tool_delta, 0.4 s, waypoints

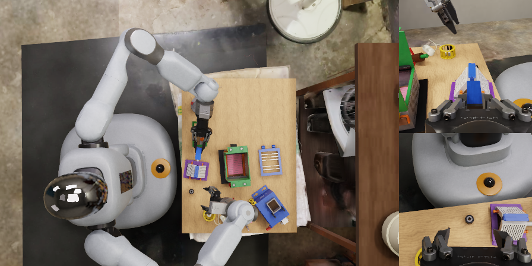R 60 1837 -258, -44 90 7, 14 0 99, 70. L 42 1890 -63, -10 50 -86, -99 0 12, 24. Camera 1992, 2 100 1, 100 -2 0

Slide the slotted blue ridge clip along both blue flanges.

R500500500500500500499 L500497516499500501476
